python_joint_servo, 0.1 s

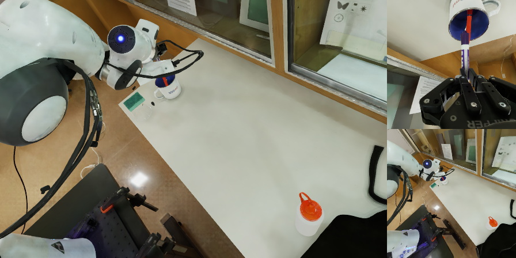R joints -16 53 47 -114 4 188 -58, 638 385 203, 36 62 -69, -86 50 0, 14. Camera 386 -393 700, 17 60 -78, 70 -63 -33
arm.servo_j([-0.281, 0.920, 0.828, -1.987, 0.062, 3.274, -1.012])
arm.gripper.move(0.014)

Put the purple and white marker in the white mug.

arm.servo_j([-0.285, 0.924, 0.830, -1.990, 0.060, 3.276, -1.018])
arm.gripper.move(0.000)
